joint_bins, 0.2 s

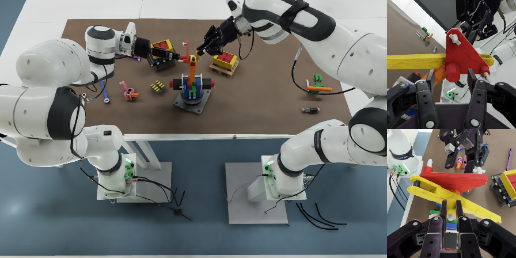R joints 26 -25 7 -133 58 122 -90, 339 -5 337, -9 76 -64, 99 12 1, 15. L joints 6 -25 -19 -148 -87 91 78, 344 90 301, -15 -97 -18, -71 -3 70, 50. Camera -294 6 982, 42 2 -91, 1 -100 -2

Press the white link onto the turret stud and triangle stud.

128 128 128 128 128 127 128 0 133 120 137 125 146 123 119 144
